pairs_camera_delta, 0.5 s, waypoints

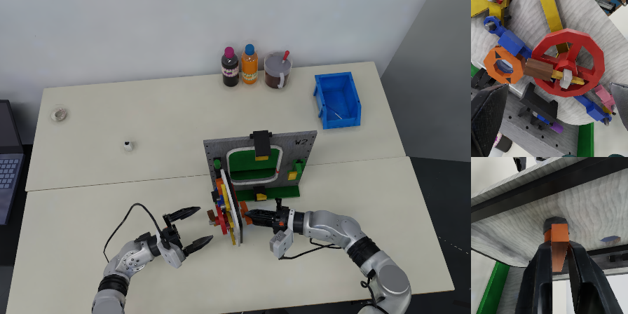R 35 144 857, -96 -7 28, -14 -74 -65, 11. L -80 162 854, 91 -40 14, 32 86 40, 82. Camera 1017, -2 -44 -90

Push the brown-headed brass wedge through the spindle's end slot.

R: position x=+0 y=+0 z=+0 grip=-11 | L: position x=+1 y=+2 z=+4 rotation rx=-33.2 ry=+13.8 rz=+2.0 grip=+1
